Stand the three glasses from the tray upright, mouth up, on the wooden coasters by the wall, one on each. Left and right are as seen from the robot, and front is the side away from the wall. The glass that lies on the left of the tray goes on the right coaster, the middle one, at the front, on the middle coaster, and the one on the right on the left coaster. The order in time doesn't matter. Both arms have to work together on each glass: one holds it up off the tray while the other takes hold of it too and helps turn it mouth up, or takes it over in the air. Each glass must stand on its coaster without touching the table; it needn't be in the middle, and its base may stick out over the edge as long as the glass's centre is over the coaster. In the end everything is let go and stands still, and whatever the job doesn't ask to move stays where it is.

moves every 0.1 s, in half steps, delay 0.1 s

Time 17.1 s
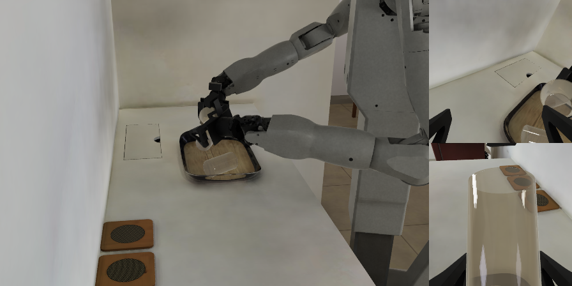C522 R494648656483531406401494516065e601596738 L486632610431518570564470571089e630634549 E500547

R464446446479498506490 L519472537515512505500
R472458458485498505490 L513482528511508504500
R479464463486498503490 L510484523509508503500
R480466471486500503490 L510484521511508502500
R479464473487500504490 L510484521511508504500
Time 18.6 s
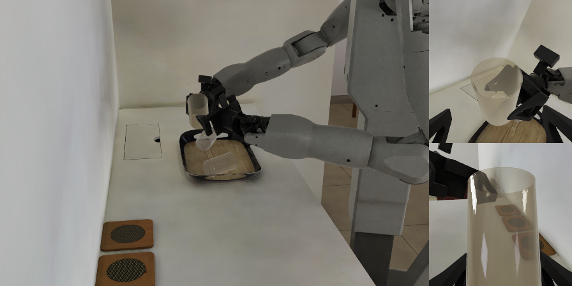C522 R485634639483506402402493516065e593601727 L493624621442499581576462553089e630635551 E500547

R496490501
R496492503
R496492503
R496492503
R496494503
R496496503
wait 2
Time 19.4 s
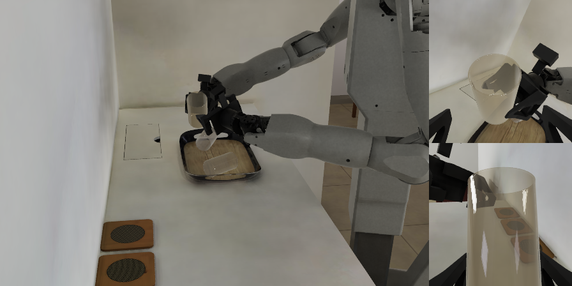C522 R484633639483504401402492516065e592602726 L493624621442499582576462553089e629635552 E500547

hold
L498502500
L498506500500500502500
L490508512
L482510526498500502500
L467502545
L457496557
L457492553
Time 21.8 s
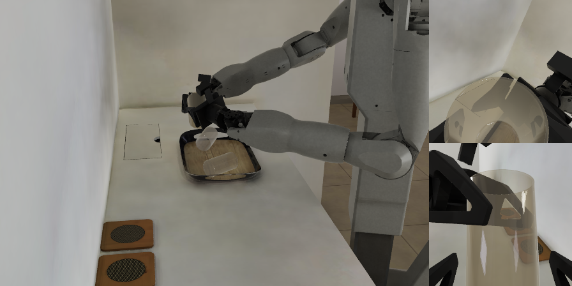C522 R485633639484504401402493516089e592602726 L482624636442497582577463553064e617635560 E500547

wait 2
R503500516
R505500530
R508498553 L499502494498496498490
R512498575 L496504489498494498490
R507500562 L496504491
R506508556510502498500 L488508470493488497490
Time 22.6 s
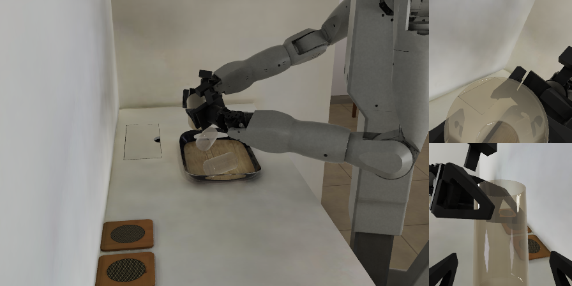C522 R485631648484503401402492516089e594600729 L482626636441499581575463554064e618635560 E500547

R508514553515502495500 L478514445491480496490
R508512543513502496500 L478510449493482497490e509500484
R509518551516502497500 L483516450493486495490e505500481
R509522559518502497500 L480516445491486496490
R508526568522504496500 L474518434491484496490
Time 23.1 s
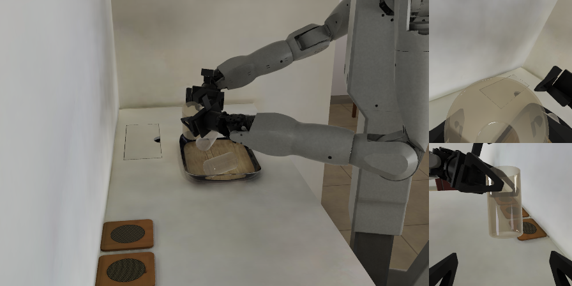C522 R487635659482513403402493517089e598596736 L477630625431506572566463566064e620635558 E500547

R505518552516504497500 L481510451496488499490
R505518552514502497500 L483514452494488499490
R507524560515502495500 L477520443493484497490
R508530568519504494500 L474526434491482494490
R505522552513502496500 L482518455493488495490
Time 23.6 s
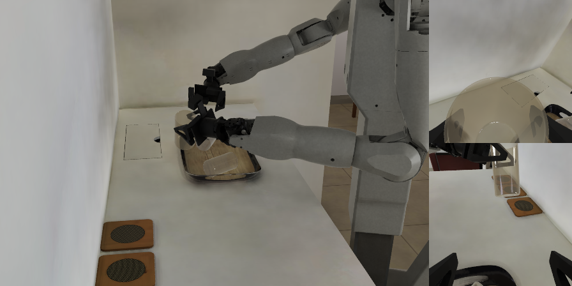C522 R488639671480527406402493519089e601592741 L472634611423512563556465575064e620635556 E500547

R505522560516504497500 L481518451493488497490
R505526562518504497500 L477520443493486497490
R509530572519504494500 L474526434491484496490
R508520553513502496500 L481518451493488497490
R504520556516502497500 L481518451493488497490
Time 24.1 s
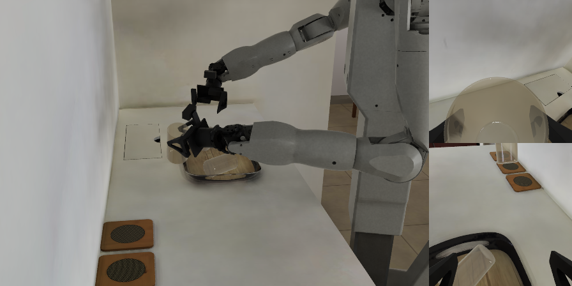C522 R490646685479539411402494521089e603588745 L467639597417519552545468583064e620635555 E500547

R505526562518502497500 L475522443493486495490
R509532570519504494500 L472524436493482495490
R508522553513504496500 L477514451493486497490
R508524555513504496500 L477514453493488497490
R507528560518502497500 L474518446493486497490
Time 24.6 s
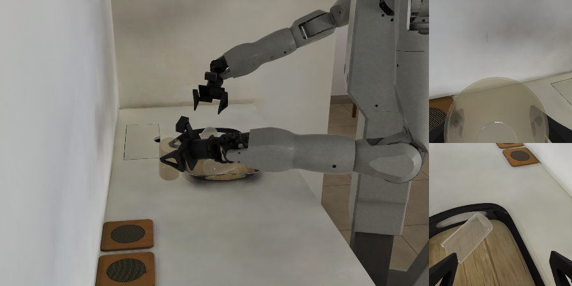C522 R491651698478551417403494522089e604585748 L462646584412525540533471590064e618635554 E500547

R507534570520504496500 L470520434491484496490
R505522552513504496500 L477514453493488497490
R506522556513504496500 L479514451493488497490
R507530562517502495500 L475520443493486497490
R508534568520502496500 L470522434491482498490
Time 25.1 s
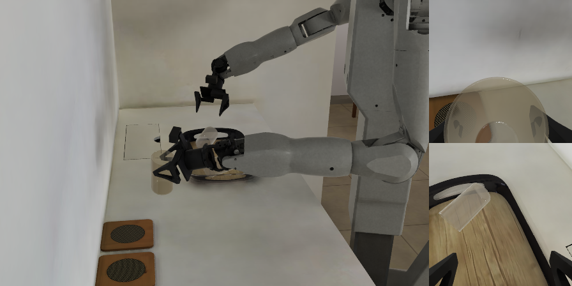C522 R492658711478562425403494524089e605584749 L457651572409530529522475594064e615635553 E500547

R505522552514502497500 L475512452493486497490
R505522552514504497500 L477512451493488497490
R505530558517504495500 L474518446493486497490
R508536568519504494500 L468522435491482498490
R505524550513504496500 L477514451493488497490
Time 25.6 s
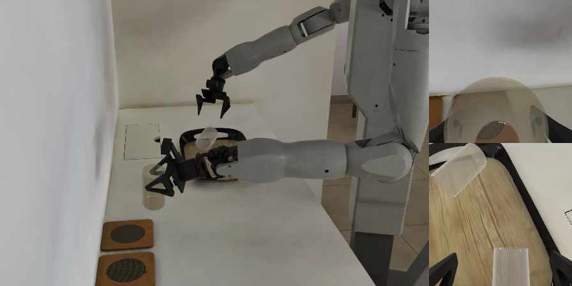C522 R494666724478572435403494525089e604582750 L451657559408535516509480597064e610634553 E500547

R504524546514502497500 L477512453493488497490
R506532554516502497500 L473518444491486498490
R506536564518504497500 L468524435491482498490
R505526548514504497500 L477514451494488499490
R501520530512502498500 L477514453493488497490
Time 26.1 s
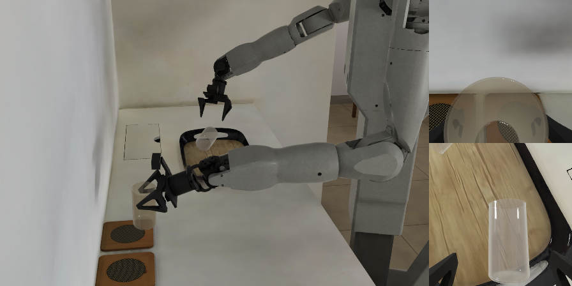C522 R496673739479581446404493528089e603582750 L446664545408539502496485599064e604634553 E500547

R500522524513502496500 L475520443491486498490
R499526527515502495500 L468522435491482498490
R500520520512502498500 L477512449494488499490
R498514509506500499500 L478508459493490497490
R498512500 L481510463493488497490
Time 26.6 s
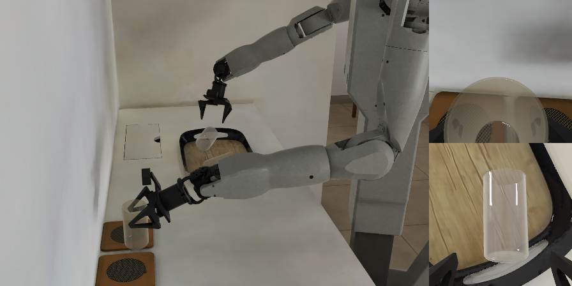C522 R496678745480587454404492528089e602582749 L442670533410542490485491598064e597632552 E500547

R500512498 L479508463494488499490
R499510496502500500500 L482506471494490499490
R500510498 L487506474496492499490
R502508498 L488502480496494501490
R502506498 L489498486
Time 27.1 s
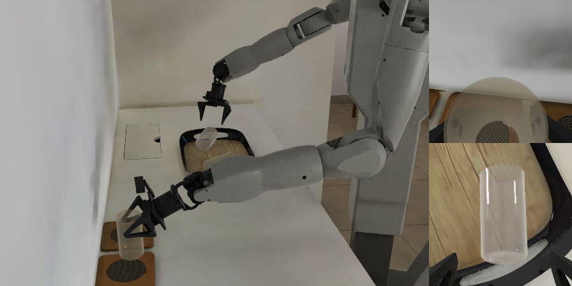C522 R495680745479587455405492529089e601583748 L439674527412544481477495597064e593631553 E500547

R502508498 L491498485496496501490
R502508498 L491498483496494499490
R501508496 L491498481496494499490
R501508496 L489498484496494499490
R502508498 L491498485496494501490
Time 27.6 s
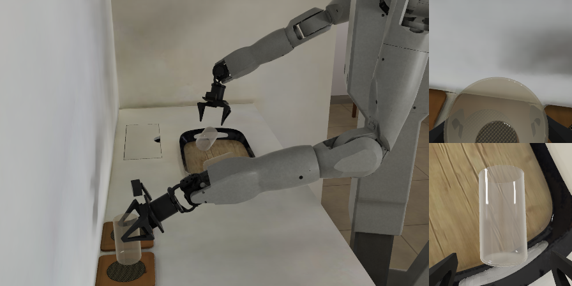C522 R495680744479587455405492529089e601583747 L438675524414545477473498596064e590630553 E500547

R502508500 L494496491
R502506500 L497494496
R502504500 L498494498
L497496496
R502504500 L498496498
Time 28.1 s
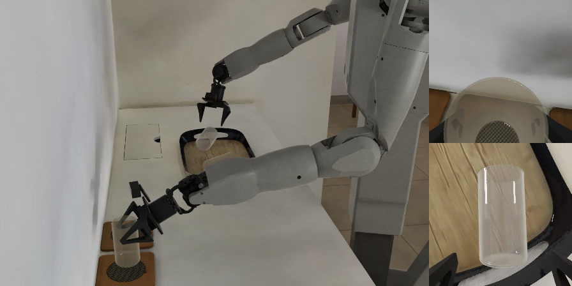C522 R495681744479587456405492529089e600584747 L437676523414545475471499596064e589630553 E500547

L498496498
hold
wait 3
R497512492 L500508500
R493526485502500500500 L500514500
R489548472 L500522500
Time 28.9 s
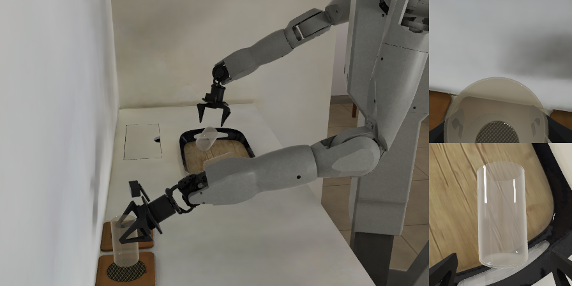C522 R495682745479588457405492529089e599585746 L437675522414544474471499596064e589630553 E500547

R485560460 L500526502
R485556460 L501524504
R490548465 L500518502
R494532481 L498510502
R496520491 L498506502500502498490
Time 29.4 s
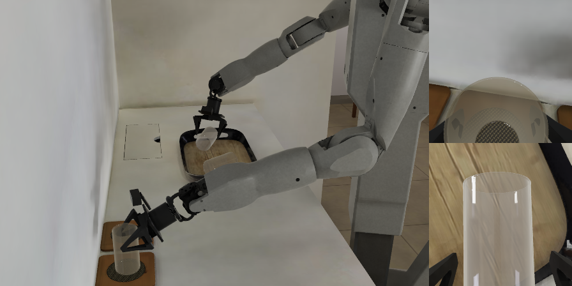C522 R491693737479588456405492529089e593590738 L437681522414544473470499595064e588629553 E500547

R500508498500500498461 L498502502500502498527
R503504504502500498461 L500502502500500498527
R502500502502500500474 L500502500500500498521
R502500502500500500486 L502504502
R504500501500498500486 L502504502
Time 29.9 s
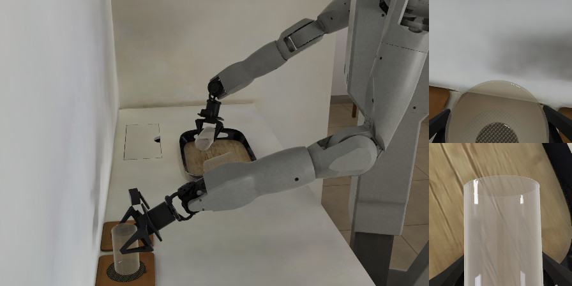C522 R490695736479588457405492529065e591591735 L436680522414544473470499595089e587629553 E500547

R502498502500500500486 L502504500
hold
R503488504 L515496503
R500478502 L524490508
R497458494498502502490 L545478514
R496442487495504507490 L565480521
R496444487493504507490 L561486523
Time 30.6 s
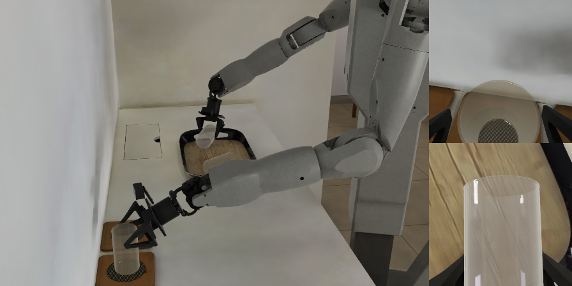C522 R491691735479588456404492528065e594590739 L441676523414543473471500596089e592631553 E500547

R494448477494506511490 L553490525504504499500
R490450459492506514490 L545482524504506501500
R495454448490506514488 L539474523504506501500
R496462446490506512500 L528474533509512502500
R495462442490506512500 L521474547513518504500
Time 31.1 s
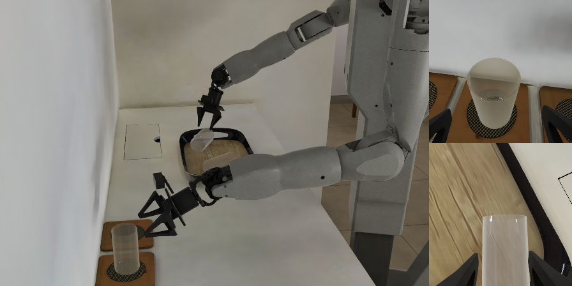C522 R488678726468582452407484534049e602586747 L452671528413543478475498597089e606634554 E500547

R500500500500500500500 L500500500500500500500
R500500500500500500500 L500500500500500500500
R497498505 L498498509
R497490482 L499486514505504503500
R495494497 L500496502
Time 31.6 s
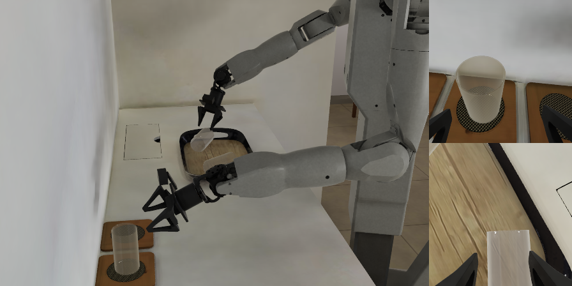C522 R489677722466580451408482535049e605586748 L453669531411544484479494598089e608634553 E500547

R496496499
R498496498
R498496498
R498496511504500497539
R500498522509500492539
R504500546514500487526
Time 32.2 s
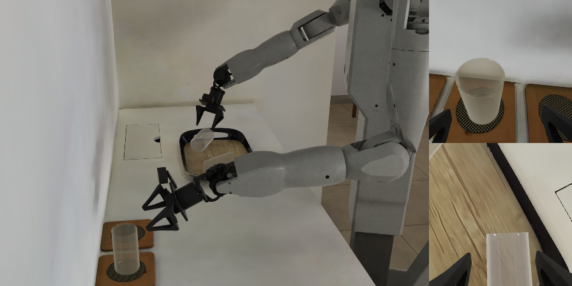C522 R489677722466581452408483535072e604585748 L453669531411543484479494598089e608634553 E500547

R503498560516502485507
R499496559514502487500
R498498547512500490500
R502504534510500490500
R502504522508500490500
